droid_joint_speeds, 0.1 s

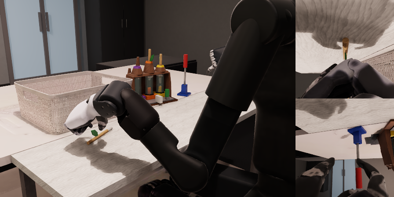R joints -46 -81 69 -25 -75 5 1, 419 -280 123, 74 -20 -65, 26 97 0, 36, tips 7 91 171, 8 148 180, -12 101 122, -23 102 122, -37 101 124. L joints -16 16 24 -22 58 16 -65, 424 305 42, 30 -70 -65, 93 37 3, 26, tips 29 109 163, 31 159 167, 30 111 106, 50 114 101, 65 118 97. Camera -250 746 357, 69 -67 -28, -70 -72 0

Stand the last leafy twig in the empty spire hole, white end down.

[0.00, 0.00, 0.00, 0.00, 0.00, 0.00, 0.00, 0.56, 0.000, 0.000, 0.000, 0.000, 0.000, 0.000, 0.000, 0.000, 0.000, 0.000, 0.000, 0.000, 0.000, 0.000, 0.000, 0.09, -0.11, -0.01, 0.17, -0.04, -0.21, 0.25, 0.66, 0.000, 0.000, 0.000, 0.000, 0.000, 0.000, 0.000, 0.000, 0.000, 0.000, 0.000, 0.000, 0.000, 0.000, 0.000]
